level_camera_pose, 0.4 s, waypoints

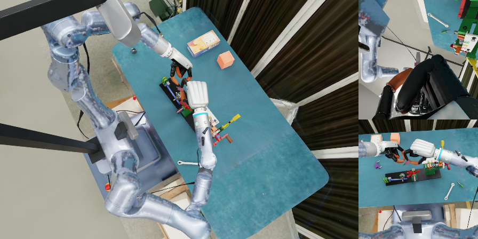R 10 701 301, -83 45 34, 7 -52 85, 11, tips -33 97 109, -57 108 137, -43 77 79, -57 76 66, -73 78 56. L 2 705 327, 3 43 -90, 88 41 22, 15, tips 12 97 115, 35 118 140, 30 83 80, 44 81 69, 59 84 56. Camera 1051, 0 97 24, 100 0 0
R502675325417545534507448585011t500500500i500500500m500500500r500500500l500500500 L500676332503543410588541522015t500500500i500500500m500500500r500500500l500500500

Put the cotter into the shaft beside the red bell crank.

R507689326426567509478463590000 L478667363503542409588541522022t500500499
